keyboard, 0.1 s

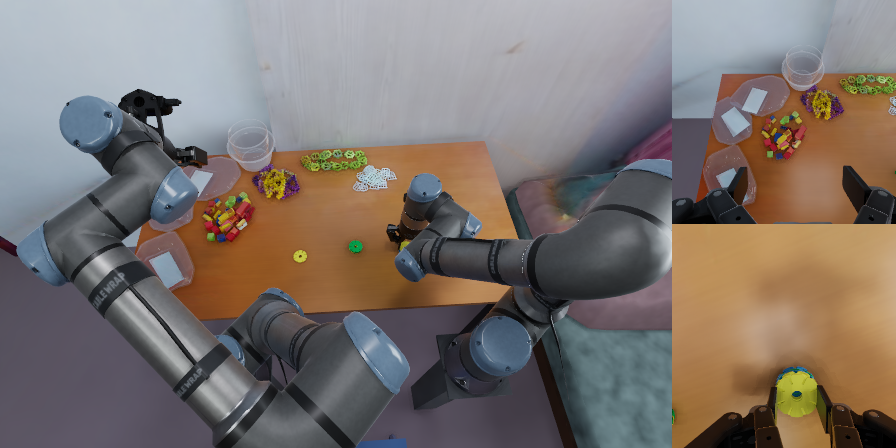R 197 1050 539, 0 100 0, 96 0 -28, 39. L -347 637 528, -4 87 49, 100 1 6, 87. Camera 1079, -2 86 51, 100 2 0

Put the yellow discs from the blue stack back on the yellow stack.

R> r3 x9
